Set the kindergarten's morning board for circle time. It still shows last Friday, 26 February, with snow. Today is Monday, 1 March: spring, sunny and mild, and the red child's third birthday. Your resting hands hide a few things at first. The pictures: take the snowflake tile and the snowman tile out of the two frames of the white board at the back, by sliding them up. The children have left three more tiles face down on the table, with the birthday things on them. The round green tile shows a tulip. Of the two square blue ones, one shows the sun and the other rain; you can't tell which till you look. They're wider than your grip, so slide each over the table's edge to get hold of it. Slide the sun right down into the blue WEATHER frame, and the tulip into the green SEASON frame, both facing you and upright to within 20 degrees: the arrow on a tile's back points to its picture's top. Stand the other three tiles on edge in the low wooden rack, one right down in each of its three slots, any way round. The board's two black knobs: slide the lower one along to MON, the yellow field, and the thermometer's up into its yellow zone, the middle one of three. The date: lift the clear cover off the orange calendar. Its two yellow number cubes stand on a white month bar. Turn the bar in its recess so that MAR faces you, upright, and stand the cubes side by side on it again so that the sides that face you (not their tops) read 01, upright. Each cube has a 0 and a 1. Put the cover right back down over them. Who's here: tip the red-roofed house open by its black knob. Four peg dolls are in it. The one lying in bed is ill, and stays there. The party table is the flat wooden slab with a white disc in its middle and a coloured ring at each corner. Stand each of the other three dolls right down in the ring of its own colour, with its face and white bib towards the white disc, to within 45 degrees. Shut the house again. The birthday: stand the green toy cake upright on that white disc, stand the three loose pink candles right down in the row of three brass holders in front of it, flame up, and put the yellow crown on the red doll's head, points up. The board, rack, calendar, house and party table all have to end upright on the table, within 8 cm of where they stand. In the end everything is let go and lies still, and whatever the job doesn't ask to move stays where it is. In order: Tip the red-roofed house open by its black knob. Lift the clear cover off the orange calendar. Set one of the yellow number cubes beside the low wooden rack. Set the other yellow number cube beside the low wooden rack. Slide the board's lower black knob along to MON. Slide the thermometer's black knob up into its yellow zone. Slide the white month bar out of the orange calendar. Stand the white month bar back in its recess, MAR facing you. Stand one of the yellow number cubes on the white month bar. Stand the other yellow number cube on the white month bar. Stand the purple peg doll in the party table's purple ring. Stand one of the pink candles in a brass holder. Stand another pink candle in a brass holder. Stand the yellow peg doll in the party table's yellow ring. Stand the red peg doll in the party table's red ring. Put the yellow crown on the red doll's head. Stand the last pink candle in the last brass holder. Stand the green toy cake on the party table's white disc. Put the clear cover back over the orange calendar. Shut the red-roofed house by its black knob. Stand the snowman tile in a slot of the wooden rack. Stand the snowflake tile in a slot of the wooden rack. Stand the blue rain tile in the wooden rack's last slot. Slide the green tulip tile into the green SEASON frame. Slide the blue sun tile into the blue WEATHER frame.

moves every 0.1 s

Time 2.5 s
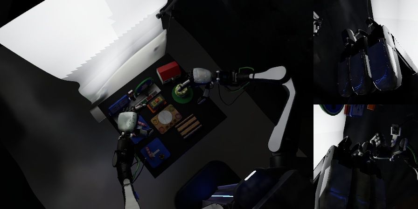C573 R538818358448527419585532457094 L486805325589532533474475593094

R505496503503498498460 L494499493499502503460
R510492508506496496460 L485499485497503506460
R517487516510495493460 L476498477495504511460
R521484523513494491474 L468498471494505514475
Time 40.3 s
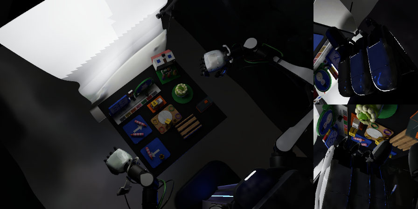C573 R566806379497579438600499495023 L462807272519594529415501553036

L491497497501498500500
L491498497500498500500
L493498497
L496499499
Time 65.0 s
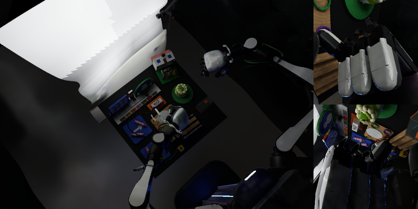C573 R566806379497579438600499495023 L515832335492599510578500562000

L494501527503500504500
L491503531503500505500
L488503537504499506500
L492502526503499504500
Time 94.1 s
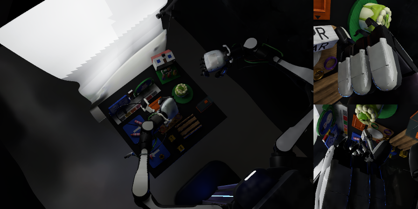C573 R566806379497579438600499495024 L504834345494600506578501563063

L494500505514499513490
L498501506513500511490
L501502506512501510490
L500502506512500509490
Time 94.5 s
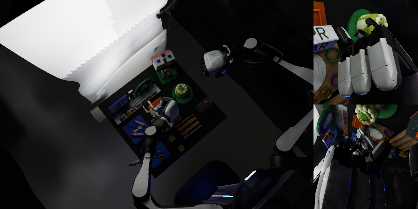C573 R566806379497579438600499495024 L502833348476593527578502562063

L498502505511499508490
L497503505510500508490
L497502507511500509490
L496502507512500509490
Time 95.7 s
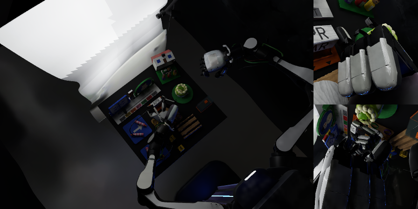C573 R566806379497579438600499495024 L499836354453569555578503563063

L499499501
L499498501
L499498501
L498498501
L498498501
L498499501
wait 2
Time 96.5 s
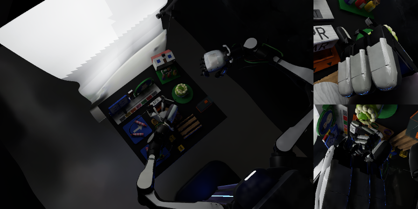C573 R566806379497579438600499495024 L498836354453569555578503563063

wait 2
L496492495
L492485491500499501490
L488485479
L484489471
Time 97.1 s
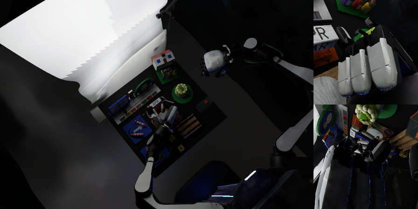C573 R566806379497579438600499495024 L497832350453569555578503563063

L484493469
L486496472
L490496480
L492496484
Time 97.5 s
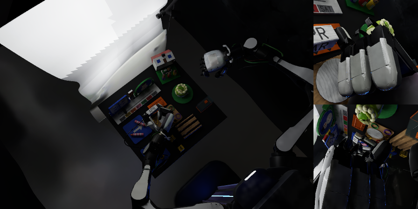C573 R566806379497579438600499495024 L493831341452569555577503563063

L494496487
L495497488
L495498490
L495498491
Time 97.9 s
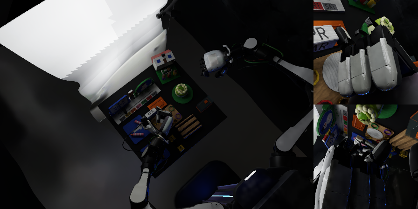C573 R566806379497579438600499495024 L491830337452569555577503563063

L496498492
L496497492
L496498492
L497498494
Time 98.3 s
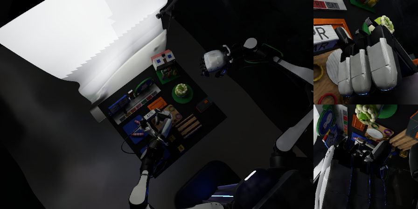C573 R566806379497579438600499495024 L490829335452569555577503563063

L498499497
hold
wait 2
L505501509
L510504520499501499490
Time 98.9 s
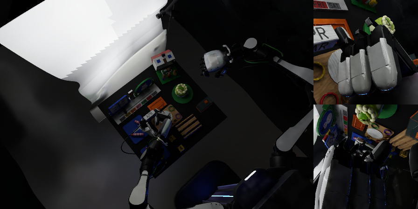C573 R566806379497579438600499495024 L490830335452569554577504564063

L515506529
L517505531
L517505528500501499490
L514505523
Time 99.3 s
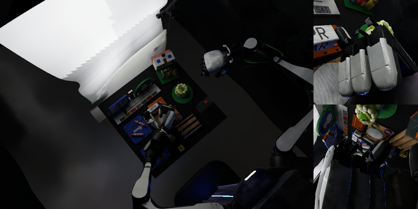C573 R566806379497579438600499495024 L495831345453570554578503563063

L509503515
L506504512499501500490
L506505511
L505504511
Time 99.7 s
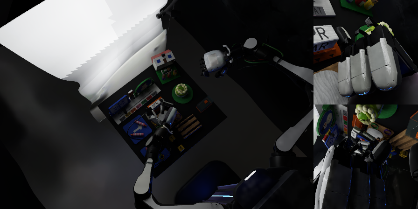C573 R566806379497579438600499495024 L497833350454571553578504562063

L505504509
L505503508
L504503508500500499490
L504504505
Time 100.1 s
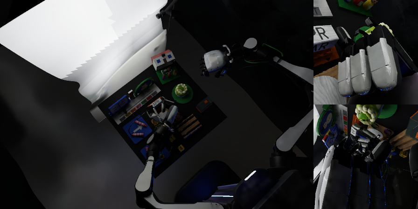C573 R566806379497579438600499495024 L498834352454571554578503562063

L502506502
L502504501
L501503501
hold
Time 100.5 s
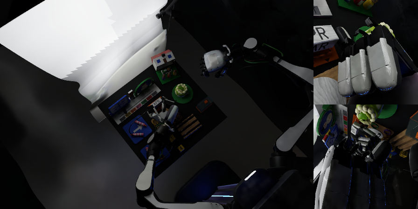C573 R566806379497579438600499495024 L499835353455571554578503562063

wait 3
L501501500
L500503499
L500504499
L500505499
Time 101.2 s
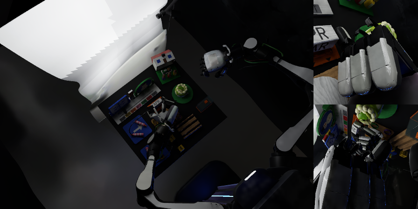C573 R566806379497579438600499495024 L499836352454571554578503562063

L500505500
L500505500
L500504500
L501503500
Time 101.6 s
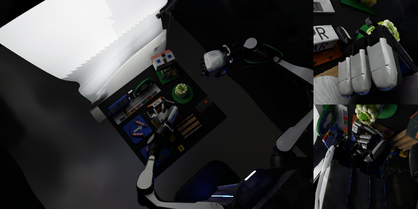C573 R566806379497579438600499495024 L499838352455571554578503562063

L500502500
hold
hold
hold
hold
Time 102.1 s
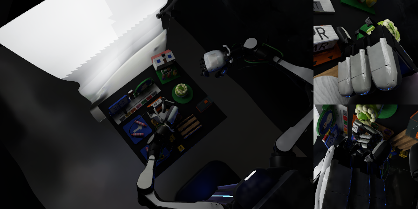C573 R566806379497579438600499495024 L499838352455571554578503562063

L500500500499500500515
L500501500499500500515
L500500500500500500509
L500500500500500500506
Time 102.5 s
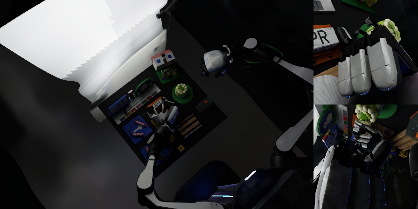C573 R566806379497579438600499495024 L499838352455571554578503562067

L500500500500500500505
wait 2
L498495500
L496489500
L498483497498500499500
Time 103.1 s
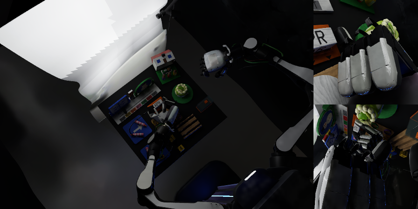C573 R566806379497579438600499495024 L500837352456572553579503562068

L499479493496499498500
L502485486491499494472
L505492481488500490472
L504494479488500491480
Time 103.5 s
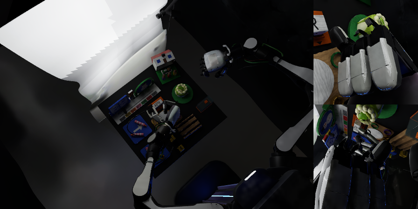C573 R566806379497579438600499495024 L502834347465584541579502562048

L503495480488499491493
L503495481488500491500
L504495482489500491500
L504495482489500491500
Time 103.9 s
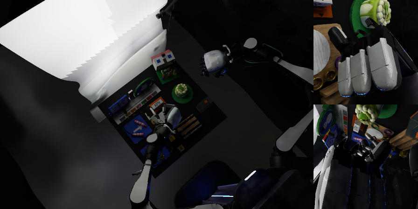C573 R566806379497579438600499495024 L505834339480595523578502562044

L505496481488500491500
L505496481488501491500
L506497481488500490500
L504498481487500489500
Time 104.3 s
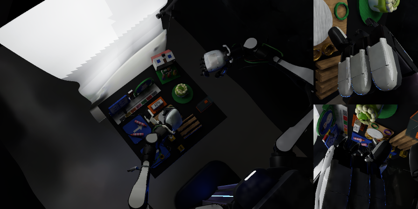C573 R566806379497579438600499495024 L509834330496600503578502562044

L503499481487500489500
L503499482487500489500
L502500481487499489500
L506500481487500488500
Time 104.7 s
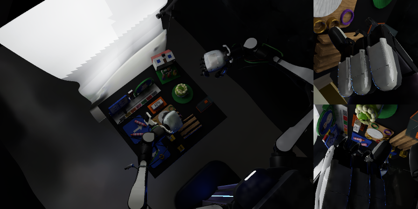C573 R566806379497579438600499495024 L512834322514597482578500563044

L510501481486500488500
L509502482486500488500
L507502483488500490500
L505502488491501493500
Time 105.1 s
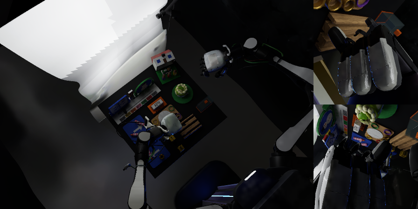C573 R566806379497579438600499495024 L515834315528589465577500563044

L504501490492501493500
L504502490493500494500
L504502491494500495500
L504502492494500495500
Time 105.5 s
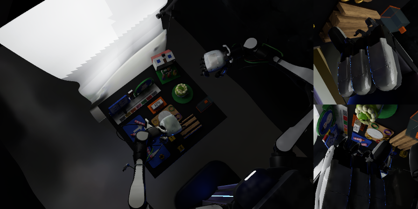C573 R566806379497579438600499495024 L516835311535583457577500563044

L503501494495500496500
L502501494496500496500
L503501493495500496500
L503502493495500496500
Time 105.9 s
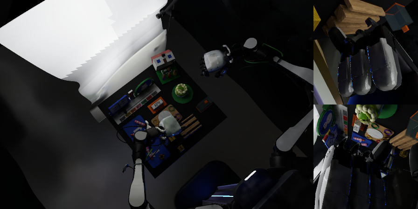C573 R566806379497579438600499495024 L517835308540578451577500564044

L502501497498500498500
hold
hold
hold
L500506499
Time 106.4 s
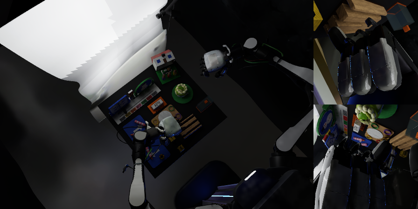C573 R566806379497579438600499495024 L517835308541577451577500564044

L500511499
L500509499
L501508499
L501508500
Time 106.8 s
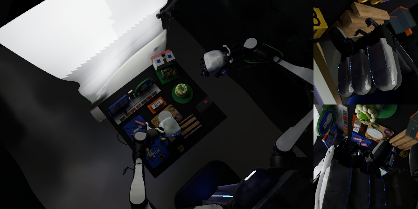C573 R566806379497579438600499495024 L518838308541577450577500564044

L500509500
L500509500
L500508500
L501506500
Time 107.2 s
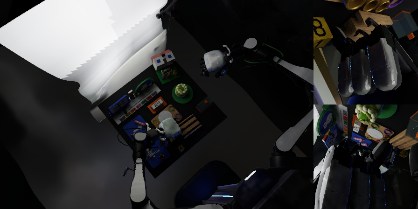C573 R566806379497579438600499495024 L517841307541577450577500564044

L501504500
L501504500
L500503500500501500470
L499502500500501500470
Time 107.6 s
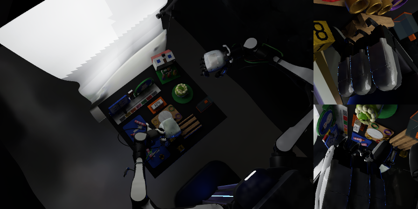C573 R566806379497579438600499495024 L518843307541576450577500563030

L500501501500500500481
L500500501500500500492
L500500500500500500492
L500500500500500500492
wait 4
L498496501
L497492501501499501490
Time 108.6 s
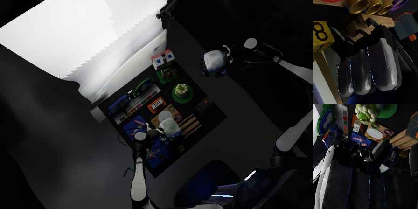C573 R566806379497579438600499495024 L518842308541576450577500563025

L495485505505499502490
L496478509509500501490
L492481514515500502490
L490486517519499504490
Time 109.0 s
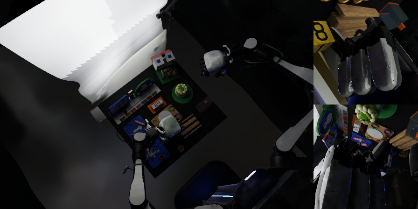C573 R566806379497579438600499495024 L516836313538585463578492562025

L490490515518498505490
L490491514517498506490
L490493514517498507490
L490494514518497507490
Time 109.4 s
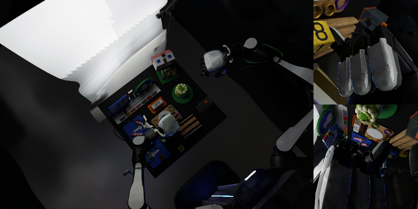C573 R566806379497579438600499495024 L513832321529595490578482559025

L491496513517497508490
L492497512515497509490
L497498514515498509490
L501499516515498509490
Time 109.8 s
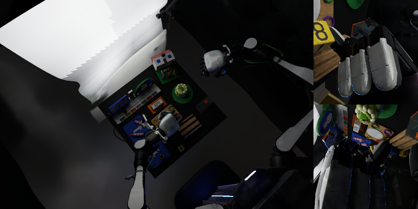C573 R566806379497579438600499495024 L509830328515598516579478557025

L502501516515498509490
L502501516514498510490
L502502517513497511490
L500502519513496512490
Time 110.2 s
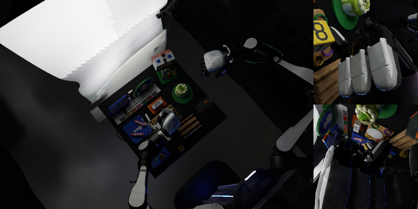C573 R566806379497579438600499495024 L506829336496592539581480556025

L500502520512496512490
L501502522511497513490
L500502523511497514490
L499503523510496514490
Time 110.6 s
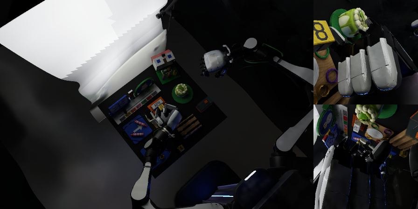C573 R566806379497579438600499495024 L505828345475580554581487557025

L501504514505497507490
L501505512503498506490
L497503513505497510490
L495504514505497510490
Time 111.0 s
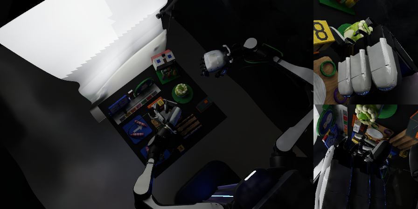C573 R566806379497579438600499495024 L504829351462571559580493559025

L499505508502498505490
L500506506501499504490
L499506505501499504490
L497507505501498504490
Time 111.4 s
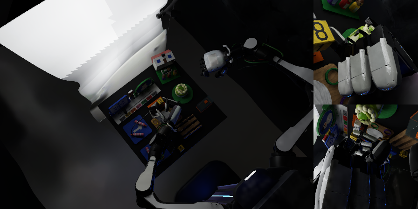C573 R566806379497579438600499495024 L503831353457567560579497561025

L497507505501498504490
L498507504501499504490
L500506503
L501506501
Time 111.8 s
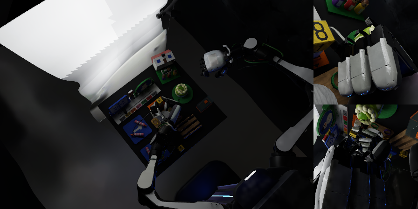C573 R566806379497579438600499495024 L502833355453565560578500562025

L500504501
hold
hold
hold
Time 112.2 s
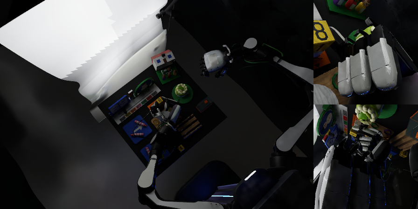C573 R566806379497579438600499495024 L502834355453565560578500562025

hold
L500501499501500500490
L499503499502499501490
L500505499502499502490
L501506499502499502490
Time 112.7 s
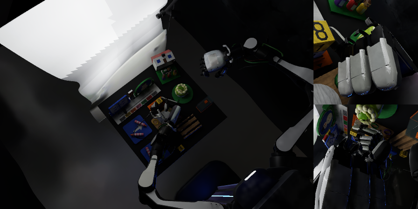C573 R566806379497579438600499495024 L502835354451562561578500563025

L501504499
L501502499
hold
hold
hold
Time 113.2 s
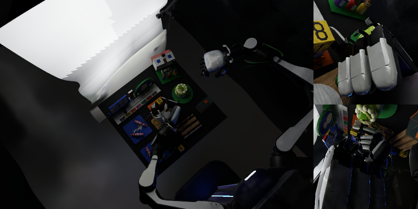C573 R566806379497579438600499495024 L502835354450561562578500563025

L501501500499500500517
L500501500499500500517
L500501500500500500510
L499501500500500500507
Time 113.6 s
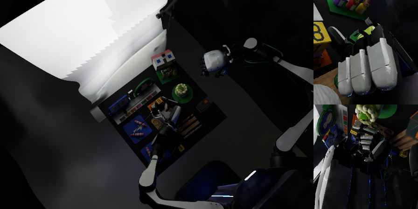C573 R566806379497579438600499495024 L502835355450561562578500563031

L500501499500500500506
L499501499499500500505
hold
L497496499
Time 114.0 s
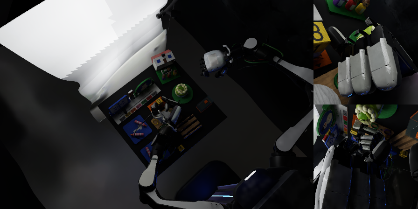C573 R566806379497579438600499495024 L502835355450561562578500563032

L495490500500499501500
L500479496499501498500
L504470493499502496500
L509468484497504491508
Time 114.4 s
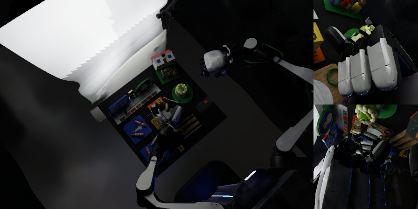C573 R566806379497579438600499495025 L504830352456567559579498562033

L513476474494506487508
L513482468491506487507
L510485466490505487505
L509486466489504488500
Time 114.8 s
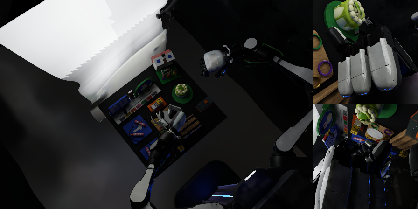C573 R566806379497579438600499495025 L511827339477584549582490557036

L509488466489503489500
L509490466488502489500
L509493466487502489500
L508495467487501491500
